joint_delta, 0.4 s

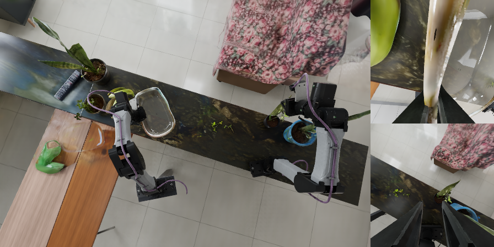R joints -13 76 90 -79 -7 -11, 277 -353 304, 44 3 -90, -1 -100 -4, 34. L joints 7 118 85 -58 16 -3, 380 312 66, 2 -27 -96, 18 -95 27, 7. Camera 145 124 1134, 15 -3 -99, -19 -98 0

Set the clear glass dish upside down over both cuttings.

R500500500500500500501 L501500492516524502493
